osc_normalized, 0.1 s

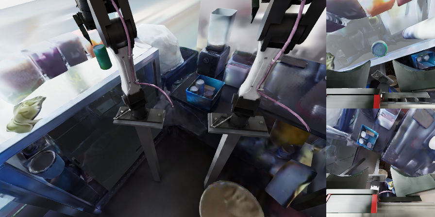R 274 -259 586, 49 -2 -87, -1 -100 1, 70. L 231 427 525, 36 35 -86, 67 -74 -2, 71. Camera -423 -3 818, 65 16 -74, 16 -98 -7

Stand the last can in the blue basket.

[0.000, 0.000, 0.000, 0.000, 0.000, 0.000, -0.61, -0.001, 0.006, -0.002, -0.001, -0.001, 0.004, -0.62]
